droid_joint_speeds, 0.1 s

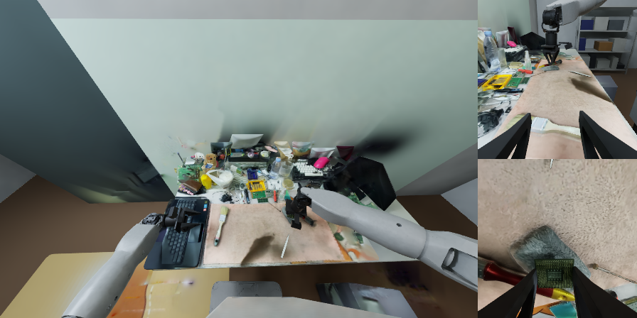R joints -37 -55 71 102 43 24 70, 453 -236 47, 0 0 -100, 29 96 0, 36. L joints -11 41 -8 -85 40 -20 84, 396 257 128, 6 -100 0, -100 -6 1, 50. Torso joints -205. Base. Camera 157 59 801, 69 0 -72, 0 -100 0

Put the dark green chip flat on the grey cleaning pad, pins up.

[0.00, 0.03, 0.01, -0.06, 0.04, 0.01, -0.05, 0.72, 0.00, 0.00, 0.00, 0.00, 0.00, 0.00, 0.00, 0.46, 0.000, 0.000, 0.000, 0.00]
